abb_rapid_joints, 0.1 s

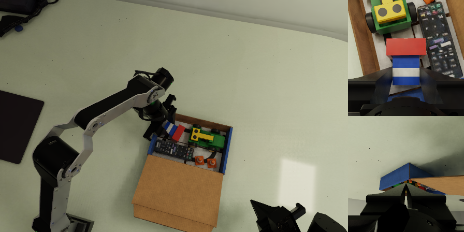R joints -2 41 18 -31 -31 -35, 196 -208 117, 51 49 -71, -69 72 0, 0. L joints -21 129 92 -51 23 -96, 372 76 36, -11 -37 -92, -96 27 1, 38. Camera 155 0 771, 34 9 -94, 24 -97 -1
T_ROB_R: MoveAbsJ [-2.0,40.9,17.9,-31.4,-30.9,-35.4], vmax, fine, tool0;
T_ROB_R: g_MoveTo 0.0;
T_ROB_L: MoveAbsJ [-20.7,129.1,92.4,-51.5,22.8,-96.3], vmax, fine, tool0;
T_ROB_L: g_MoveTo 38.0;

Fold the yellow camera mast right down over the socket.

T_ROB_L: MoveAbsJ [-20.4,129.4,92.6,-51.4,22.8,-96.1], vmax, fine, tool0;
T_ROB_L: g_MoveTo 50.8;
